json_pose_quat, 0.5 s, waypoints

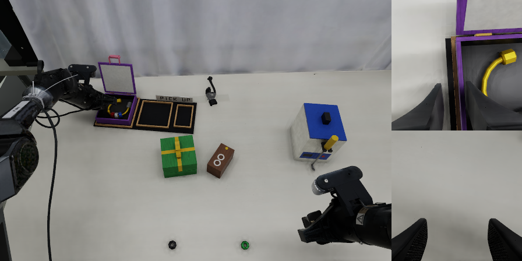R 225 -227 133, 32 11 -94, 32 -95 0, 55. L 576 348 31, 43 -4 -90, -4 -100 3, 17. Camera 75 18 655, 56 3 -83, 5 -100 0
{"right": {"position": [0.225, -0.227, 0.133], "rotation": [0.028, -0.972, -0.159, -0.168], "gripper": 0.055}, "left": {"position": [0.576, 0.348, 0.031], "rotation": [0.017, 0.975, -0.017, 0.222], "gripper": 0.017}}

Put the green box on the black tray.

{"right": {"rotation": [0.028, -0.973, -0.158, -0.168], "gripper": 0.056}, "left": {"position": [0.508, 0.241, 0.090], "rotation": [0.005, 0.976, 0.039, 0.214], "gripper": 0.067}}
